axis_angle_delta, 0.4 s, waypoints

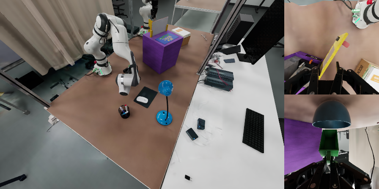R 337 -468 180, -40 92 -2, -92 -40 -2, 13. L 237 232 398, 0 0 -100, 2 100 0, 45. Camera 856 -1144 861, -29 51 -81, 87 49 -1

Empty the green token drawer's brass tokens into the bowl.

right position: -3.0 5.0 2.2; rotation: -0.92 -0.39 0.04 23.5; gripper: 0.0
left position: 0.0 0.0 0.0; gripper: 4.4
